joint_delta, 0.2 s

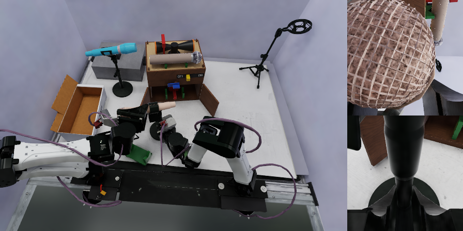R joints 68 120 34 79 35 4, 251 63 55, 84 54 -10, 54 -84 1, 17. L joints -67 46 21 9 -64 -98, 227 121 214, 99 -4 -13, 13 -13 98, 44. Camera -188 -13 849, 53 2 -85, 7 -100 2

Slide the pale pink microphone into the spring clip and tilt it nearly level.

R500486501479510506483 L504498506507474502501
